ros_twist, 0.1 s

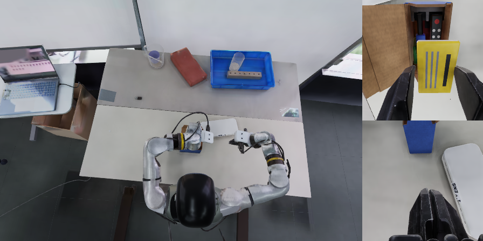R 262 -193 137, 3 67 -75, 100 -6 -1, 0. L 256 -1 157, -2 1 -100, -100 4 2, 37. Camera 43 50 1084, 32 0 -95, 3 -100 1

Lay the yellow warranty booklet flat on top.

right_twist: {linear: {x: 0.000, y: 0.000, z: 0.000}, angular: {x: 0.00, y: 0.00, z: 0.00}}
right_gripper: {position: 0.000}
left_twist: {linear: {x: -0.003, y: -0.022, z: -0.005}, angular: {x: -0.01, y: 0.03, z: 0.06}}
left_gripper: {position: 0.000}
